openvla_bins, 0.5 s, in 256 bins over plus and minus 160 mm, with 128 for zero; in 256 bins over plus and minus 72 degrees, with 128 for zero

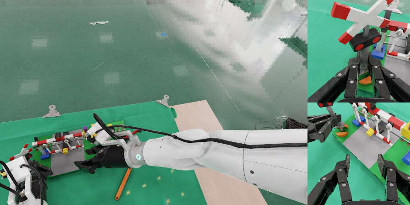R -241 188 627, -80 21 56, 39 -51 76, 50. L -421 215 637, -53 -22 82, 82 -37 43, 14. Camera 742, 9 -63 -77

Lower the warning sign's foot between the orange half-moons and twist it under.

125 131 143 94 139 154 131 128 128 128 128 128 128 0
